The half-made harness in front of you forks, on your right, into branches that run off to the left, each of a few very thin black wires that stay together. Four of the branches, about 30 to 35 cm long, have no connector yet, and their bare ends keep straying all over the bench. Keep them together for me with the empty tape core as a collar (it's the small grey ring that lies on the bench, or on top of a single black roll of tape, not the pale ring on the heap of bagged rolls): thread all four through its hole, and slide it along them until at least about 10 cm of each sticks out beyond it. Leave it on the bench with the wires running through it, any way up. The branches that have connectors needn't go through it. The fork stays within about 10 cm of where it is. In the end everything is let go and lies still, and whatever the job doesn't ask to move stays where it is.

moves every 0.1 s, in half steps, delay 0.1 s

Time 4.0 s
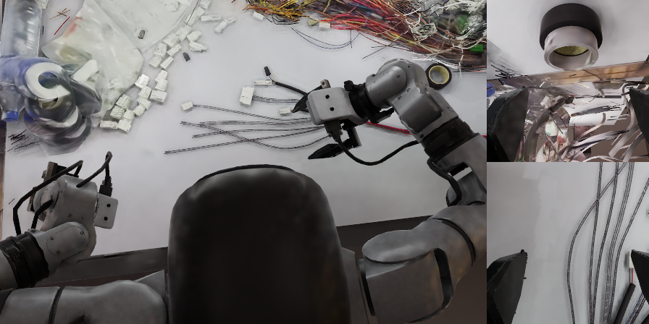C577 R523673301432570478471502596080e576632270 L417669270439579507486499401080e425608237

L500496504
L500496504
L500496502
hold
hold
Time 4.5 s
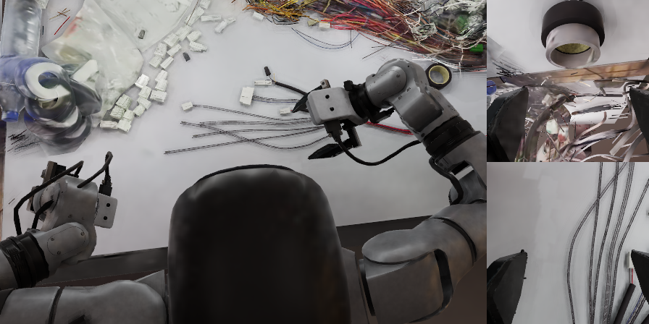C577 R523673301433570478471502596080e576631270 L417669270439579508486499401080e425608237

hold
hold
R498506500500500500480 L492524503
R496514502500500500480 L486550505
R494520501500500500470 L484556499498498500492
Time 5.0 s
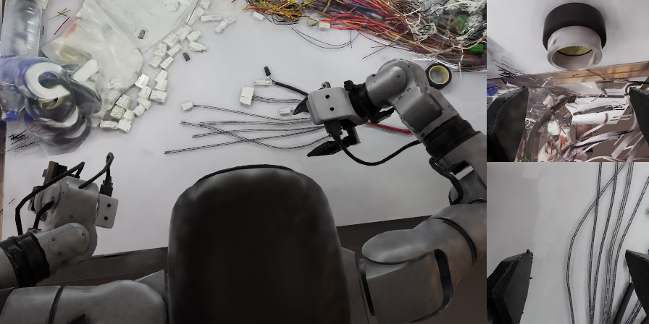C577 R523673301432570478471502596066e576631270 L417671271439579510484500401080e425609238

R496522502500500498479 L487546493498496500492
R496522502500500498470 L492528495
R494522501500498498479 L496518496
R494524501502498498474 L496508496498496500460
R496524504502498498483 L498506496498498500460
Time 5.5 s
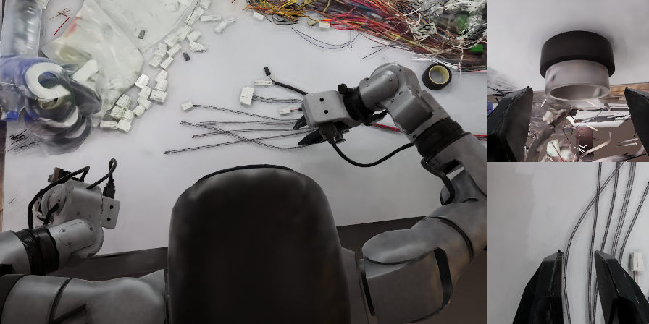C577 R522677302432570478471502596018e574634271 L416678271439579509485500401066e426612242

R498528502500500498493 L498504496498498500460
R498532500 L500504496498498500460
R500534500 L500504496498498500460
R502538498 L498504496498498500460
R501526492 L500498496
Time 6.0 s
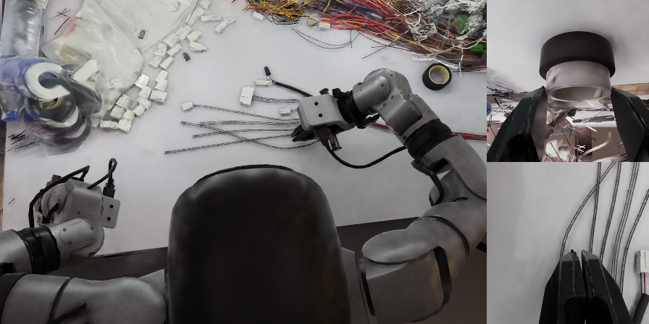C577 R521683302432570479472502596003e572636271 L415678271439579509486500401049e426612242

R499514488 L500490496
R482506474 L508468501499496484490
R467504465 L517450508503494468490
R451502463 L531458511504492456490
R443502469 L549480514502496452490
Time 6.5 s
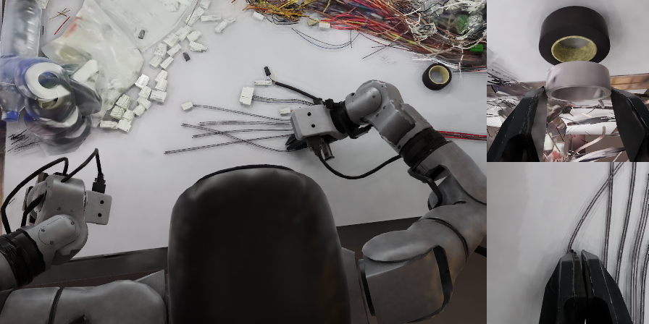C577 R518686298432570479472502596003e572638270 L415672271446584507490502400049e425607236

R438502470 L553496515502496452490
R438502472 L547498516504494454490
R459482486 L545500516504492454490
R478462500 L545498518504492456490
R491458511500498500519 L545498518506490456490
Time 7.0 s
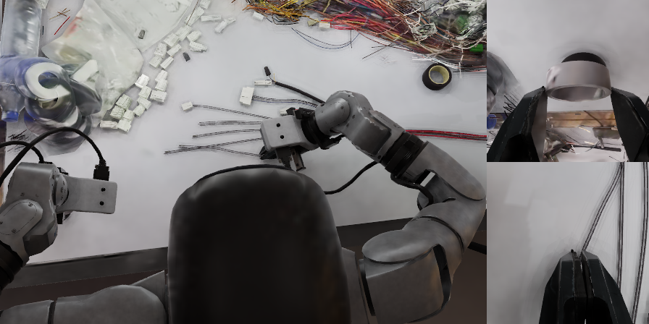C577 R507684295433571479472502596003e569640271 L425671273478597506496505400049e425604231

R492464517500498502519 L545496518506490456490
R494472522500498500530 L543494518506490456490
R497478528500500500521 L542494520506490456490
R497478528498500500530 L542494520508490457490
R496478526498500502521 L543496518506490454490
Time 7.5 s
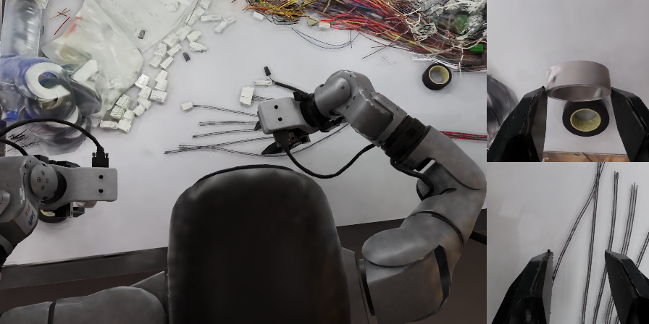C577 R506677300433571479471501596044e568637275 L434672275508599508506507400049e425604231

R496476526500500502530 L546494520506490454490
R495478528500500502521 L544494520506490454490
R496484518500498500511 L545494518506490454490
R495492508 L543494518506488454490
R496496500 L544492520506488456490
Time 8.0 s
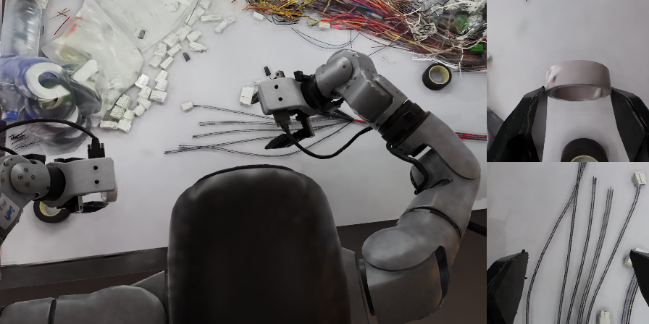C577 R506673305433571479472501596078e566635278 L443672277539591512516506401049e425605232

R496498500 L542492522506488456490
R496498500 L529492517507492470490
R496498500 L523490516507492472490
L525490516507492472490
L525492516505492472490
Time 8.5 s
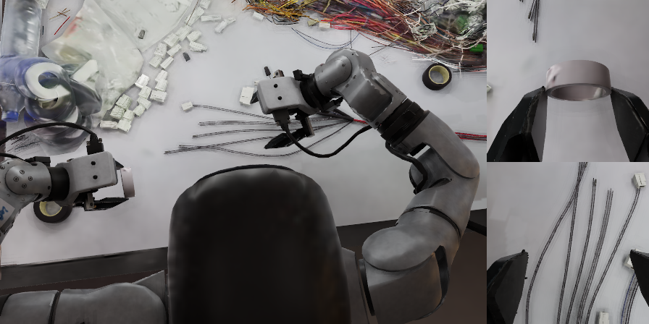C577 R505673305433571479471502596078e566635279 L450673279560579516522502403049e425607236

L515490515506494480490
L511490515505494484490
L511490513505494484490
L515492513504494482490
L515492513504494482490
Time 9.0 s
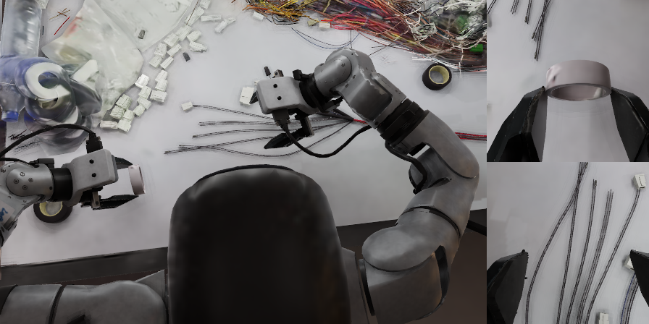C577 R505673305433571479471502596078e565635279 L454672280569570518525500403049e425609239

L513492515506494482490
L511492513505494486490
L507490513505496490490
L501492510504496496490
L499494508
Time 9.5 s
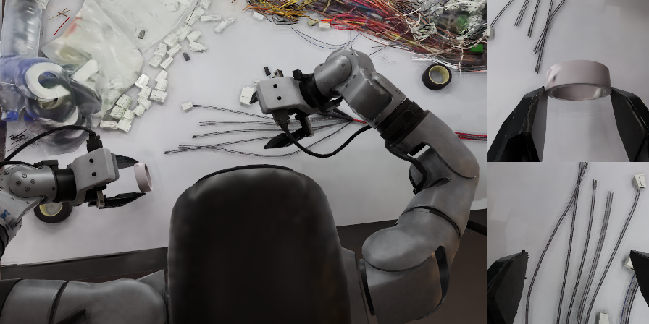C577 R505673305433571479471502596078e565635279 L457672281575563521527499404049e425610240

L499494508
L499494506
L499494506
L499494506
L500496504
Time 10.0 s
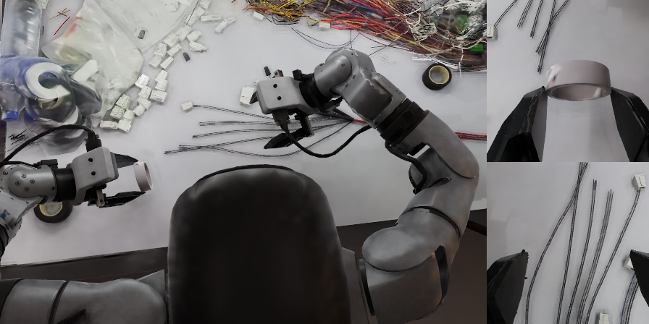C577 R505673305433571479471502596079e565635279 L457672282575563522528499404049e425610241

L500498504
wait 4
R480522496494508499500 L502502502
R461544492486514497500 L504502504
R453558490482518494500 L503504506
R474554494487514493500 L503506508
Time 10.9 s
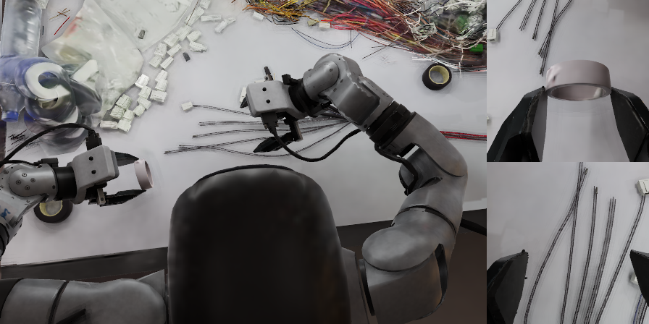C577 R500677304432569477474506596079e562637279 L457672282575562522528500404049e425611241

R490544501495510493500 L503508508
R500536502498504496500 L503510508
R502532500 L503510508
R507522487 L503510508
R508514475502502500500 L501510506
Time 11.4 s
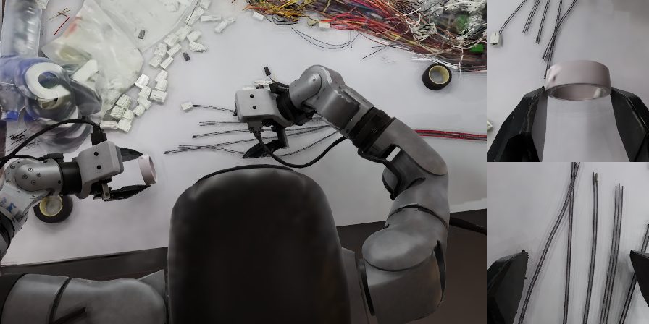C577 R497685304432570478479510597079e559641279 L458673285575562522528501404049e426612243

R506504474 L502508504
R504506476508500501500 L502508504
R506508482514500503500 L502510504
R503506484512500503500 L502508504
R503504486506500501483 L498506502
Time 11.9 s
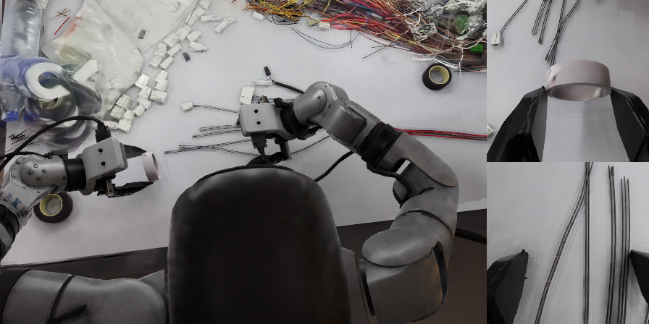C577 R498686300431570483480504598079e562642275 L459674286575562522528500404049e426613244

R503502488502500500483 L498504498
R505502488500500500472 L498504498
R505502486500500500480 L500504498
R505502488500500500472 L500504498
R505502488500500500481
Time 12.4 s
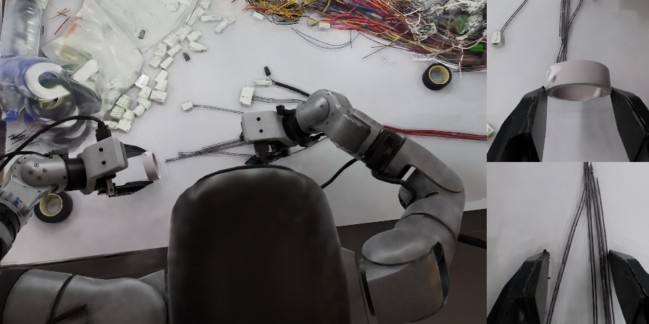C577 R499686297431570484479502598040e564643273 L459674286575562523529500404049e426613245

R503502492500500500483
R503502494500500500491
R502502496498502500488
R502502496498502500491
R502502496498500498495
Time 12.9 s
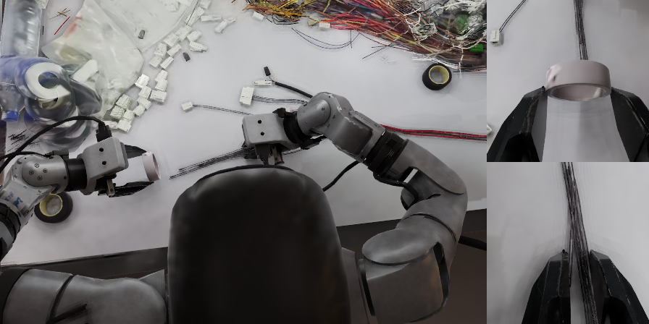C577 R499686297431570484479501598014e565643273 L459675286575562522529500404049e426613245

R502502496
R502504496
hold
hold
hold
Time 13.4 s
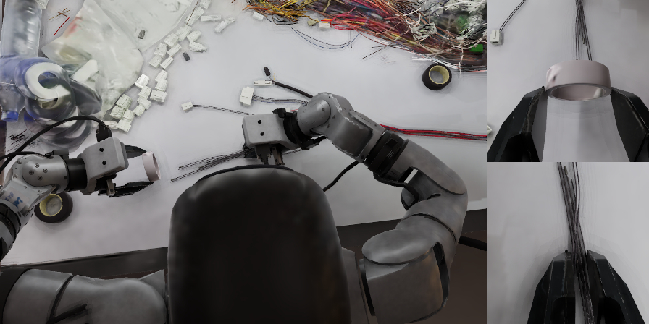C577 R499686296431570484479502598012e565643273 L459675286575562522529500404049e426613245

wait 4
Le500500502
L498500500e500500502
L496498500e500498502
L492496499500502502490e500496500
L490494501500502504490e500492500
